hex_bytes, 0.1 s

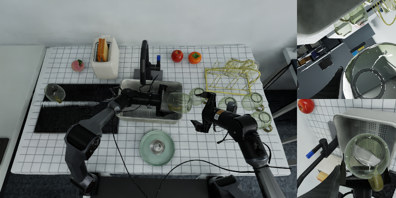R 180 656 263, -35 75 56, -16 54 -83, 99. L 102 731 328, 96 27 1, 14 -54 83, 88. Camera 937, -2 91 42, 100 2 0

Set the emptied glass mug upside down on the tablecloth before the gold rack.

7FC7FD87880080080000080080080080080080087A
